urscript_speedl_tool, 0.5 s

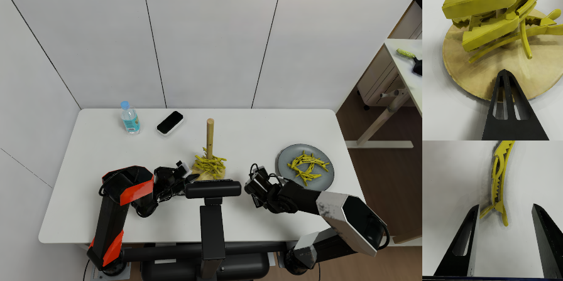R 217 896 352, 5 85 52, 93 -23 29, 45. L -36 938 436, 75 37 55, 58 2 -81, 0. Camera 953, 2 84 54, 100 -2 0

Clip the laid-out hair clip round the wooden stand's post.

speedl(in_tool([-0.033, -0.012, 0.031, 0.03, 0.21, 0.71]), a=5) # right
rq_move(130) # right
speedl(in_tool([0.000, 0.000, 0.000, 0.00, 0.00, 0.00]), a=5) # left
rq_move(255) # left
